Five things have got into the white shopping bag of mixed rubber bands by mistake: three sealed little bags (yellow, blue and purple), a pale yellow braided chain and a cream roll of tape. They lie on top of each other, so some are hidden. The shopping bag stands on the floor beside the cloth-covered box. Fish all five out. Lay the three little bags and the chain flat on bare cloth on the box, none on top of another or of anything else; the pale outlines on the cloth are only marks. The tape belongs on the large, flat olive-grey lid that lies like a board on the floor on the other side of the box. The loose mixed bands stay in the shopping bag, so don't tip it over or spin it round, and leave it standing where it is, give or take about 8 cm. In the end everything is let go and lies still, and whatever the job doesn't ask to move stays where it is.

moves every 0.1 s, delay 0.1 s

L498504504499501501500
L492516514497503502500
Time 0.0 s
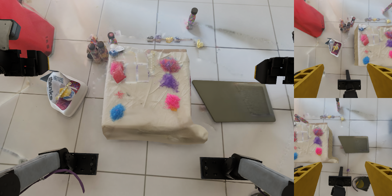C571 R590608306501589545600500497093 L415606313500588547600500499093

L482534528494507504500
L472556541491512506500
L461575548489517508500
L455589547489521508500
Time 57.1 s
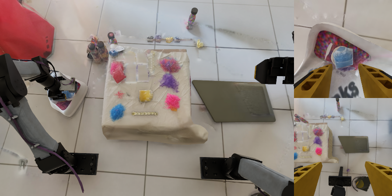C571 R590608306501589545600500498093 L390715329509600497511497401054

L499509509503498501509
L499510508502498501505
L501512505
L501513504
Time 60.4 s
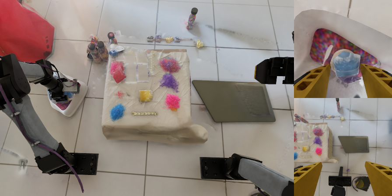C571 R590608306501589545600500498093 L389721331508600500513499401063

L500500500500500500460
L500500500500500500460
L500500500500500500460
L500500500500500500460
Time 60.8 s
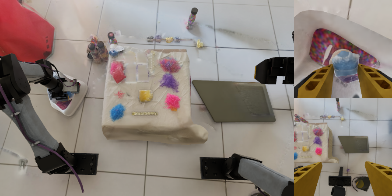C571 R590608306501589545600500498093 L389721331508600500513499401046

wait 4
L503492499
L506485499
L506470498
L506456497
L505436497
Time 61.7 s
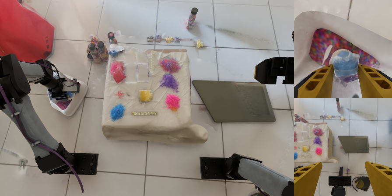C571 R590608306501589545600500498093 L389719331508600500514499401046

L504423497
L503420495
L502422493
L501435493497501499490
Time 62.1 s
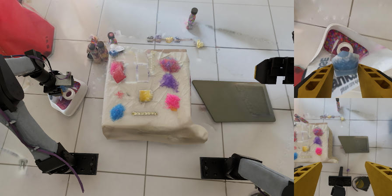C571 R590608306501589545600500498093 L389698333507600503514502401046

L501446491497501499490
L503463488497501498490
L504475488497502499490
L503480492
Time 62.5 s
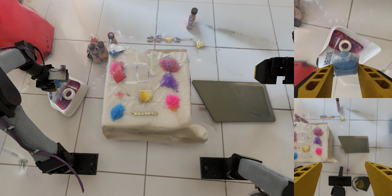C571 R590608306501589545600500498093 L389690332508600500514499401046

L502480495
L501480497
L500481498
L500481498
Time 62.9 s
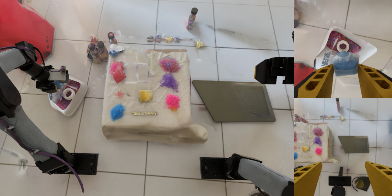C571 R590608306501589545600500498093 L389690332509600499514497401046

L500481498
L500481499
L500481499
L500481499
L500481499
L500481499
L500482499
L500487500
L500494499
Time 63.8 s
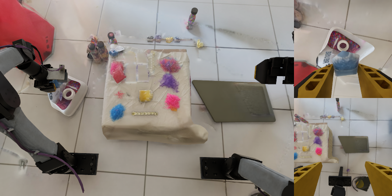C571 R590608306501589545600500498093 L389685332508600500513499401046

hold
hold
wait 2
L500488499500498500490
L501475499500496500490
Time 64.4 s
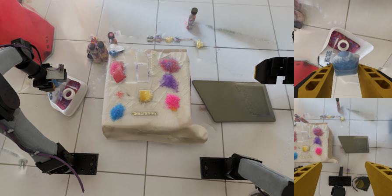C571 R590608306501589545600500498093 L389685331508600500513499401046

L511455500500492500490
L520441502501489501490
L531448500499488500490
L541463497498488499490
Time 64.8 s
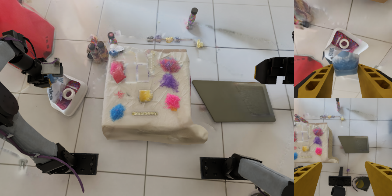C571 R590608306501589545600500498093 L394667333506600505519503402046

L534483494495490498490
L534495493495489498490
L536498496496488499490
L543498499498488500490
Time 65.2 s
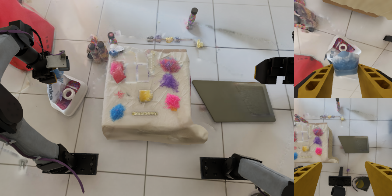C571 R590608306501589545600500498093 L404663333507600502525500403046

L547500498498488500490
L546504496498487500490
L543507496498486500490
L542507498498485501490
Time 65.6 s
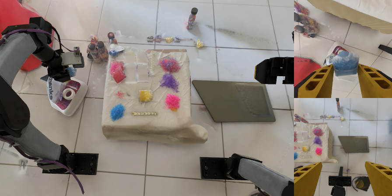C571 R590608306501589545600500498093 L421662333507600501531499405046

L542506501499486501490
L542505502500486501490
L541505503500486502490
L541506504501485502490
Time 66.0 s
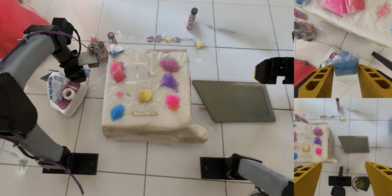C571 R590608306501589545600500498093 L436662332507600500539497408046

L541506506501485502490
L541506509502486502490
L541506511502486502490
L541510511501486502490
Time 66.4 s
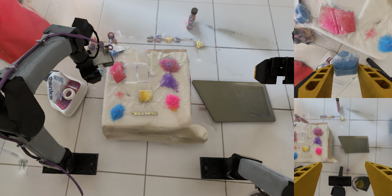C571 R590608306501589545600500498093 L449660332507600503545499411046

L541514510499486503490
L541516508498486503490
L541516507498486503490
L541515505498486503490
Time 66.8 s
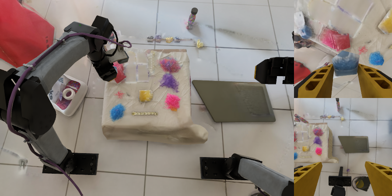C571 R590608306501589545600500498093 L463660334507600504552500415046

L541515505498486504490
L541516505498486504490
L541517504497486504490
L540519504497486504490
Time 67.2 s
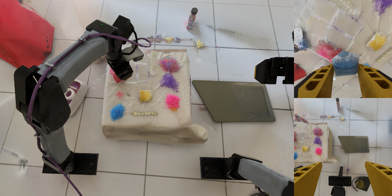C571 R590608306501589545600500498093 L478660334508600504559499419046

L540520504497486504490
L539525503498488505490
L537529502498489505490
L523528501498491505490
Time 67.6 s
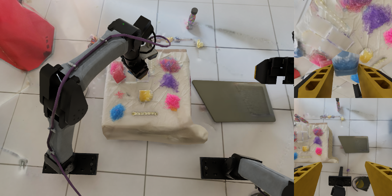C571 R590608306501589545600500498093 L492662335507600504565498424046

L512535502498493505490
L503539503498494504490
L503542505499495504490
L503541505500496504490
